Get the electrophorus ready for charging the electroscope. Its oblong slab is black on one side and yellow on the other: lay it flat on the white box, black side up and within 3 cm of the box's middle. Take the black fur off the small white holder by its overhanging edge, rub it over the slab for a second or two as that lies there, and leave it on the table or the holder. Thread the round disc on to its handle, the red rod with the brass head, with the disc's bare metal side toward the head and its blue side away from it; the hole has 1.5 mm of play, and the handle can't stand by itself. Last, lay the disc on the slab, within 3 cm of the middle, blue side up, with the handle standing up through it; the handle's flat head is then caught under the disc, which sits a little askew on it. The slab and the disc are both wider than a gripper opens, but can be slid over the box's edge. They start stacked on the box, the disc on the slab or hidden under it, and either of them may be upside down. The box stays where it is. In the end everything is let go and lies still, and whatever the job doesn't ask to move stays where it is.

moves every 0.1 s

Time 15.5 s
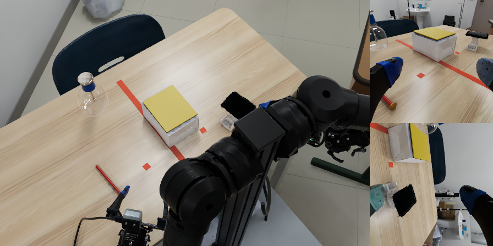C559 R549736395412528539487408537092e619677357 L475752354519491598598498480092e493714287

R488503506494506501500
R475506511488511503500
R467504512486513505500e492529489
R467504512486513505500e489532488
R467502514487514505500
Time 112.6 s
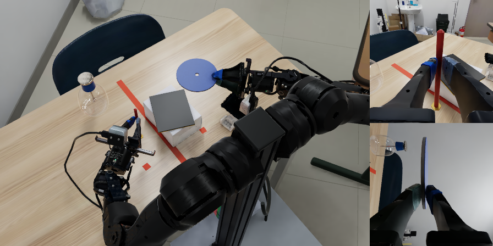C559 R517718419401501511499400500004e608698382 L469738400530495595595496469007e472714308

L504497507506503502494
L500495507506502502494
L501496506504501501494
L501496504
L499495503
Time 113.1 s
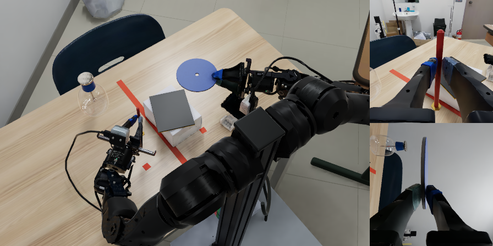C559 R517718419401501511499400500004e608698382 L469738401533491594594500467007e471713312

L499496502
L499496502
L499496502
L499496502
L499498501
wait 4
R492505498 L512501509
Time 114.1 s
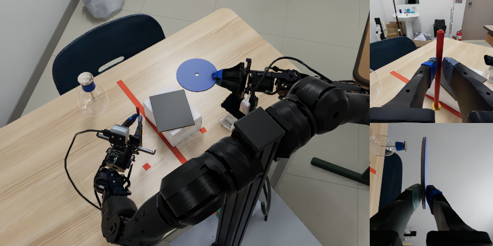C559 R516719418401501511499400499004e608699382 L469737402532491594595501468007e471714312

R484509495 L525502518
R487507496 L523500515
R487506497 L525501514
R484508497 L526504516
R487507496 L524502513e503502509
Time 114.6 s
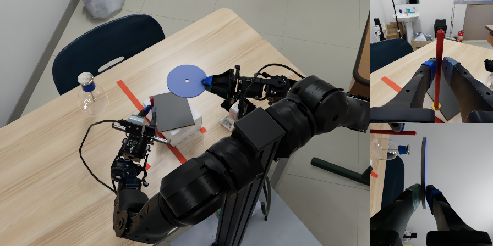C559 R510723416401501511499400500004e603705381 L480738410532490594595501468007e475717316

R488505497 L522501512e502501509
R488505498 L518500512
R489505497 L516499512
R491505498 L515500510
R494503499 L511501507
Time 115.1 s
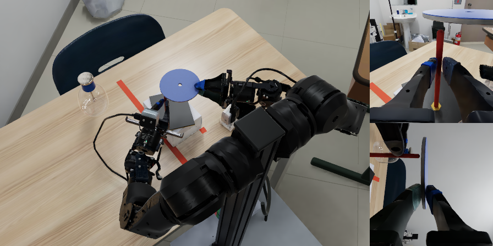C559 R505726415401501511499400500004e599708381 L487738415532489594595500468007e477718320

R494502499 L507502505
R493503498 L505503503
R492503498 L505504503
R492503498 L505504503
R492503498 L505504503
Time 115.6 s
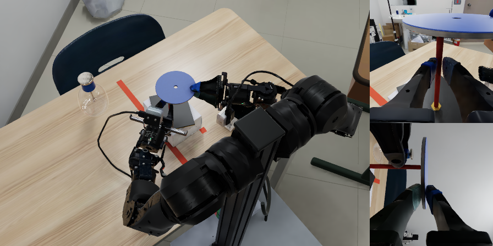C559 R502728415401501511499400500004e597710381 L490739417532489594595500468007e478718321

R493503498 L505503503
R495502499 L504503502
R497501500 L502503501
L500503500
L500502500
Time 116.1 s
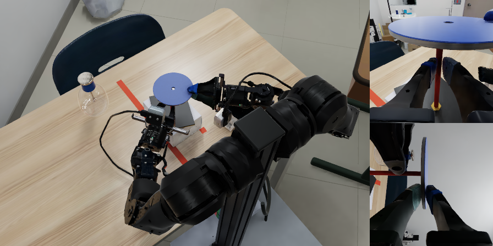C559 R501729414401501511499400500004e596711380 L491739418532489594595500468007e479719322

L500502500
hold
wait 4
R499499501
R497500502
R497500502
